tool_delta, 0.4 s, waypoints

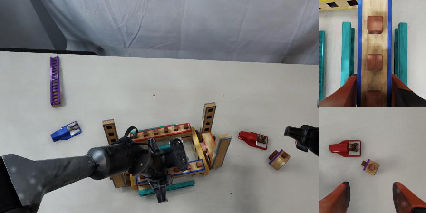R 357 537 253, 14 90 42, 93 2 -36, 44. L 19 690 234, 35 92 15, 20 8 -98, 31. Camera 758, 0 83 55, 100 0 0

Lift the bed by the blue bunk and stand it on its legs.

R500500500500500500501 L535488411536501514469
